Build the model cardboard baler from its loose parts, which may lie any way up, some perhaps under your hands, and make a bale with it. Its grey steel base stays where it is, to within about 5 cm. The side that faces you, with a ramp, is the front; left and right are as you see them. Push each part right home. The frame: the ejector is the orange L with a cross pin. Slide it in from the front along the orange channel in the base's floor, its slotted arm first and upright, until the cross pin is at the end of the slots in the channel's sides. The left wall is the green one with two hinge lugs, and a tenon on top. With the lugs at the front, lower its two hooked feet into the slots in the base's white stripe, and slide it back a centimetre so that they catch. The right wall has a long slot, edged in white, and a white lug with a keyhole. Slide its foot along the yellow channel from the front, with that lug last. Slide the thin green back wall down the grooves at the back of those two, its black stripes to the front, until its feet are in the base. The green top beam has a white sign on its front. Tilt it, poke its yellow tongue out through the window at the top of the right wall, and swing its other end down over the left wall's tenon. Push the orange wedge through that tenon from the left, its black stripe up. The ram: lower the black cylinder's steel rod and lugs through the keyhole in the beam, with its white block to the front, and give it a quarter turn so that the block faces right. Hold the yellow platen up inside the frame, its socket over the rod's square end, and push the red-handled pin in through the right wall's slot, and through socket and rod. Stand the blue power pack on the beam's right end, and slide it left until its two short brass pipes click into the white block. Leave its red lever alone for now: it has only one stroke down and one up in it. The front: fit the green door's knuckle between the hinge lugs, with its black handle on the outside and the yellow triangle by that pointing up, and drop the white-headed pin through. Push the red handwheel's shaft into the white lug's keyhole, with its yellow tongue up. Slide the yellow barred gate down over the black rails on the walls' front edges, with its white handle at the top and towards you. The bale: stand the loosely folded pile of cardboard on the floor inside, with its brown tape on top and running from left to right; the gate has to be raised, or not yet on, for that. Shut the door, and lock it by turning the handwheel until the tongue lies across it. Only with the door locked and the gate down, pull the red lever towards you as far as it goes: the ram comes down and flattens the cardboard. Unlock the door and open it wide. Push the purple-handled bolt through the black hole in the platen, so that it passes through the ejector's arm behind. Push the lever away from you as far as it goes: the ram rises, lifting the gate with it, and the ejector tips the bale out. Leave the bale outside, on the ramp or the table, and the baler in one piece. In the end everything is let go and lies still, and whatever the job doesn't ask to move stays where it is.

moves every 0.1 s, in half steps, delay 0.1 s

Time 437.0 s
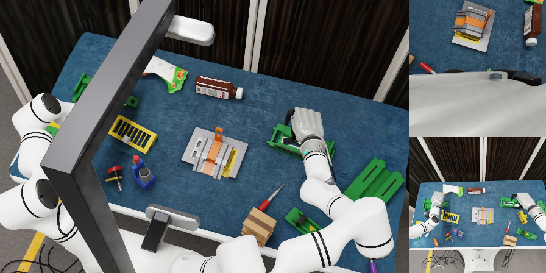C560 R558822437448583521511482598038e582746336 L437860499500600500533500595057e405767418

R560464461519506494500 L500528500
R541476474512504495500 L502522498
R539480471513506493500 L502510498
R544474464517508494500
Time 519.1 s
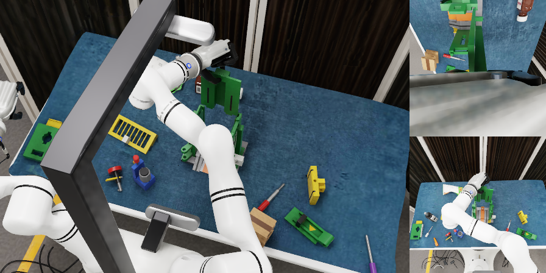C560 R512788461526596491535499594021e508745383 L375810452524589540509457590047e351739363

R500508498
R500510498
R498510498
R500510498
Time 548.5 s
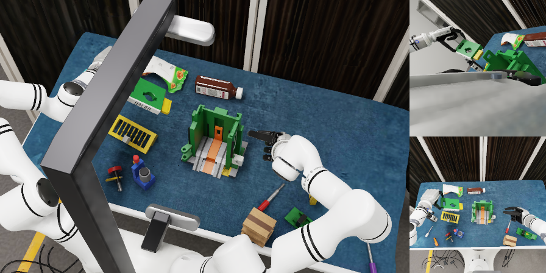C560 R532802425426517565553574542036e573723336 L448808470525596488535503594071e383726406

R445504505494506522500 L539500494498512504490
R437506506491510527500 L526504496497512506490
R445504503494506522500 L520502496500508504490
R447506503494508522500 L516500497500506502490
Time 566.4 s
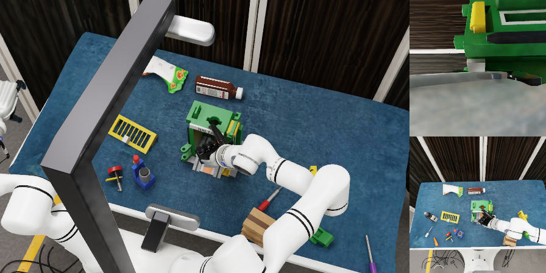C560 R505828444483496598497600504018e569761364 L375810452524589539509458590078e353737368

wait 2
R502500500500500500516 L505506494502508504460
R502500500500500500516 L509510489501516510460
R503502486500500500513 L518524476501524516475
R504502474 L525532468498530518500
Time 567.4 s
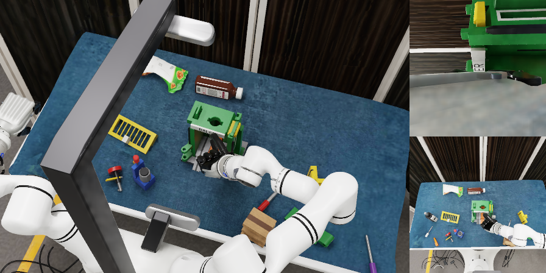C560 R507829436483495598496600504023e573761359 L382819444517593532541463584037e352740367

R540494457502486478518 L533536469497524516500
R540498463502488482511 L531534471497520514500
R545496468501488484500 L528534475497518512500
R556492463504486482500 L533536473497520514500
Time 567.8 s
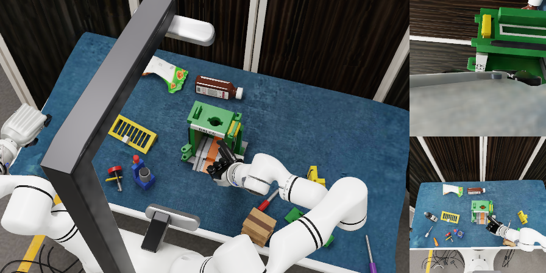C560 R512827429473496596507600506038e576756353 L387825438513595529555469578037e351743368

R568490460504488480500 L537542469497522514500
R572490464504488480500 L537542467497520514500
R571490468504488480500 L535544467499520514500
R575490469504488478500 L537544465499522514500
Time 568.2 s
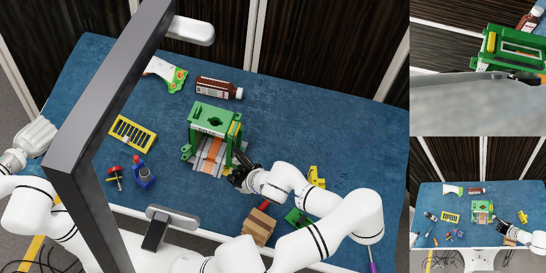C560 R524825422462497592520597512038e580747343 L393833432506596526568477570037e351746369

R546494478501494488500 L524526480499514508500
R548494482501496488500 L524528478499512508500
R554492479506488482500 L529536473503518514500
R572492477506490478500 L538546463503520514500
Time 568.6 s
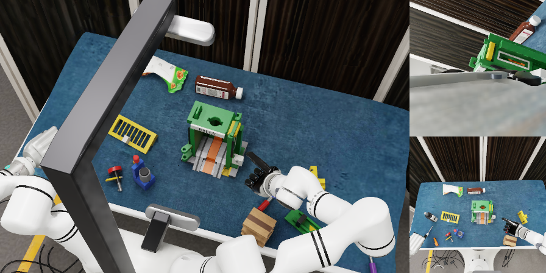C560 R534823418454499589530594517038e581740335 L398840427500597526577483562037e351750370

R574492477506492476500 L536546463507520515500
R576490481506490474500 L536550461506522517500
R564494484504492478500 L527542464505518512500
R566494486506494476500 L525542470509518513500
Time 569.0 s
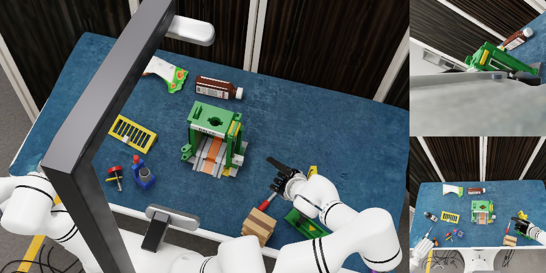C560 R548821414446503584544586525038e580733326 L405849420493595530587491549037e351758369

R568494486507488470500 L523550470514522517500
R551496489504492478500 L518538476507516511500
R551496493506494476500 L511534487505512509500
R557496491507490469500 L508536497511514513500
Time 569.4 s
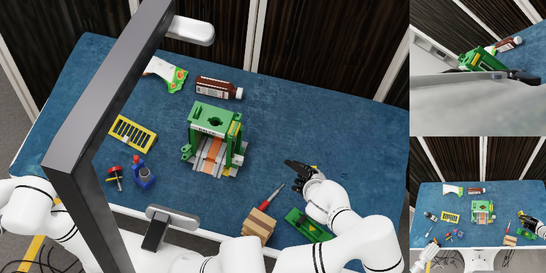C560 R559820413442509581556576532038e579731321 L408857415488592538592497538037e352766369

R565496492505490462500 L508542501507512509500
R561496494505490462500 L503540508502506504500
R556494497505488462500 L501520510
R549496496505488464500 L504504504
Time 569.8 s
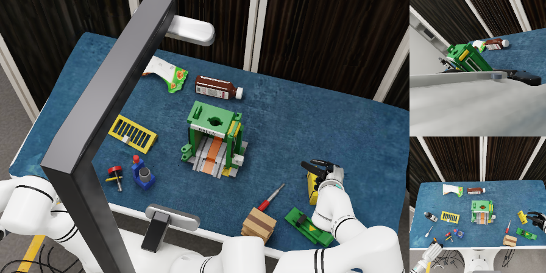C560 R571818412439521576571558540038e579732317 L408865416485590542595501532037e353772370

R544496498505490464500
R542498498505490462500
R534496499503488462500
R532496499503488464500
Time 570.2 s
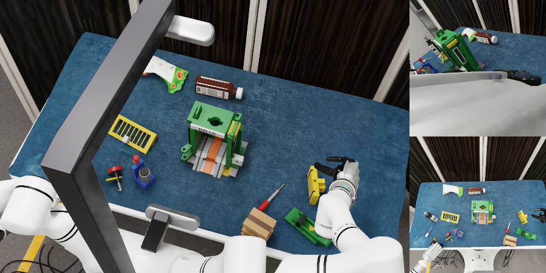C560 R581817412440535572580536549038e581737314 L408865416485590542595501532037e354772370

R528494501503488464500
R526494500503488464500
R522492500501486464500
R520494498501486464500
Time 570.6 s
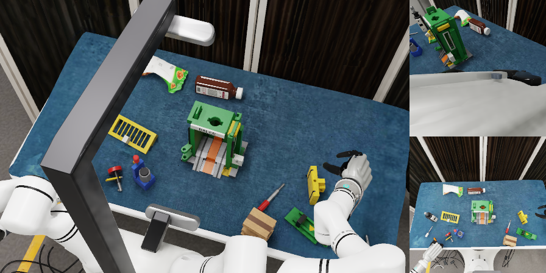C560 R587815412445549567581513557038e582741312 L408865416485590542595501532037e354772370

R518494496501486464500
R516494495501486466500
R514492495501486466500e500508496
R514492495501486464500e500508496
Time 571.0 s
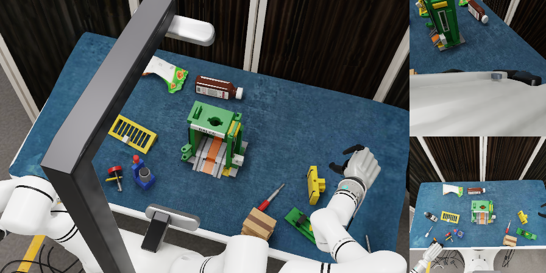C560 R590813412452562562575491566038e582744310 L408865416485590542595501532037e354772370

R512490495499486464500
R510490497499484464500
R509490495501484466500
R507490493501484466500
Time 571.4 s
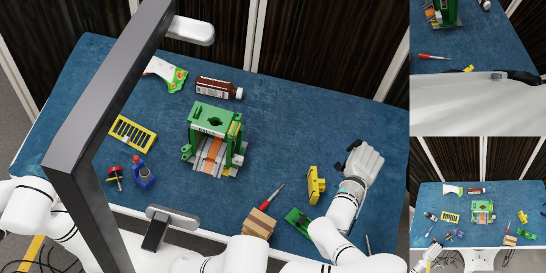C560 R592811412463573557562473574038e582745309 L408865416485590542595501532037e354772370

R505492492499484466500
R503490492499482466500
R501492492501482468500
R501494492501484468500
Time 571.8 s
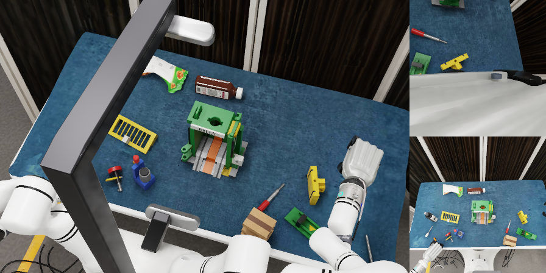C560 R593808411476581554543459581038e582747306 L408865416485590542595501532037e354772370

R499498494500488474500
R496498496500490480500
R498500498499494490500
hold
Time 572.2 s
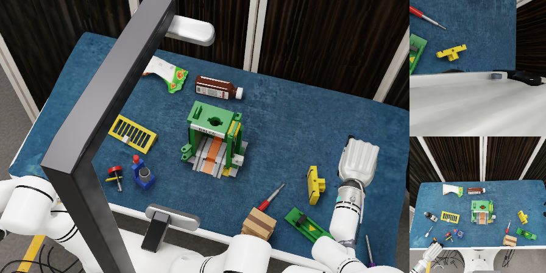C560 R592807410485584552528453584038e582748304 L408865416485590542595501532037e354772370

hold
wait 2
L497512506
L495524512
L495530514
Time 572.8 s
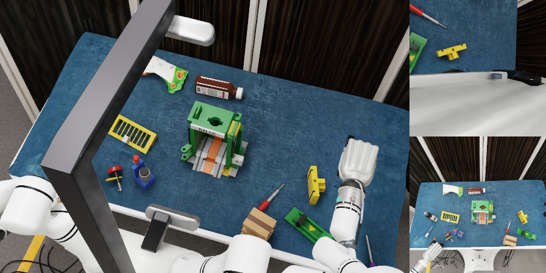C560 R592807410485584552527453584038e582748304 L408867417485590542595500532037e354773370

L497526512
L497520510
L495516508
L495514506
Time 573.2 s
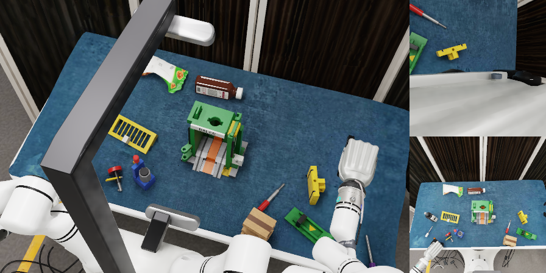C560 R592807410485584552527453584038e582748304 L408871419485590542595500532037e356778371

L495514506
L497514506
L498516504
L498510502500500500466
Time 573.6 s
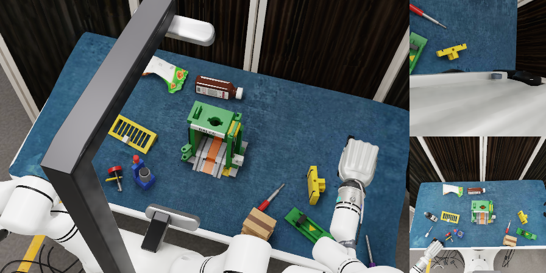C560 R592807410485584552527453584038e582748304 L407874421485589542595500532037e357780372

L498504500500500500466
L498502498500502500488
L498502496500502500488
L498502496500500500488
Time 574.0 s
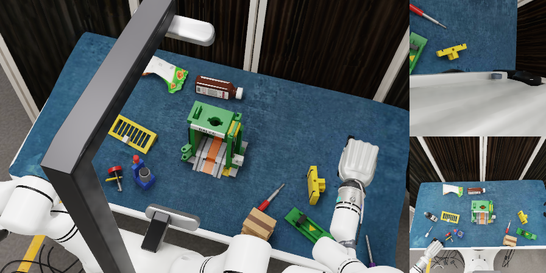C560 R592807410485584552527453584038e582748304 L407874421486589543595500532016e358781372

hold
hold
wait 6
L500472500
L500444500
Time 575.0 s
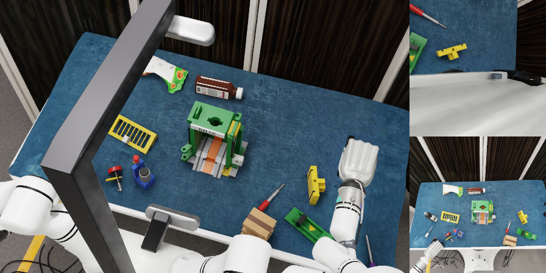C560 R592807410485584552527453584038e582748304 L407874420486589543595500532016e357780372

L505442512493490491490
L510458523485478485490
L523468536484472480490
L530472543484472476490
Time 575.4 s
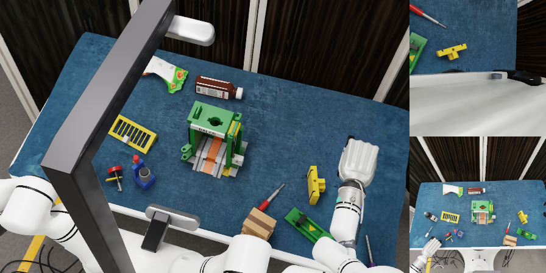C560 R592807410485584552527453584038e582748304 L409864423488593535591496542016e355772373

L536474549484474474490
L535474551484474474490
L539474552486474475490
L541476552486474475490
